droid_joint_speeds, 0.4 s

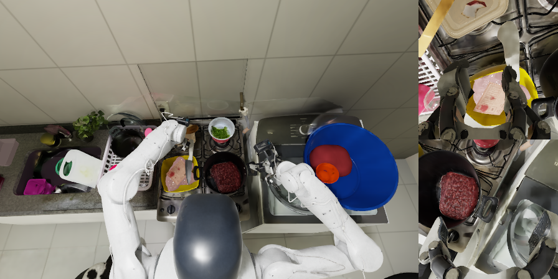R joints 47 -9 -17 -123 11 15 64, 429 -258 288, 59 31 -74, 47 -88 0, 119. L joints -37 -77 45 -65 -49 14 -59, 566 126 175, 21 -4 -98, -29 -96 -2, 43. Camera 69 -21 1201, 46 0 -89, -1 -100 -1

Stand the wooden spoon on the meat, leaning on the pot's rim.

[0.00, 0.00, 0.00, 0.00, 0.00, 0.00, 0.00, 0.00, 0.03, 0.45, 0.04, -0.28, 0.48, -0.64, 0.47, 0.63]
